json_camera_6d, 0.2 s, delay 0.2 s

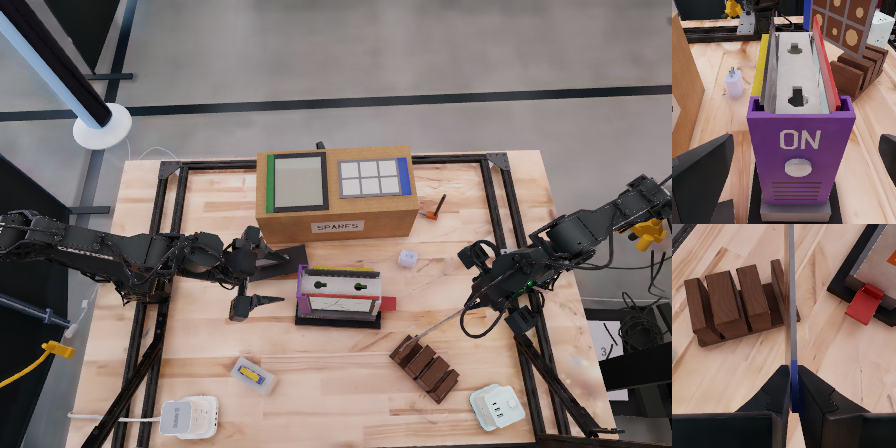R 275 165 854, -49 60 64, -49 -79 36, 3. L -116 115 866, 90 22 37, -5 91 -42, 79. Camera 1034, -1 -41 -91
{"right": {"position": [0.275, 0.165, 0.854], "rotation": [-0.718, 0.137, -0.682, -0.494, -0.791, 0.361], "gripper": 0.003}, "left": {"position": [-0.116, 0.115, 0.866], "rotation": [0.423, -0.359, -0.832, -0.049, 0.908, -0.416], "gripper": 0.079}}

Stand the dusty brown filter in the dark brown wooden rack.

{"right": {"position": [0.268, 0.186, 0.845], "rotation": [-0.665, 0.215, -0.715, -0.596, -0.729, 0.335], "gripper": 0.000}, "left": {"position": [-0.116, 0.114, 0.866], "rotation": [0.423, -0.359, -0.832, -0.049, 0.908, -0.416], "gripper": 0.079}}
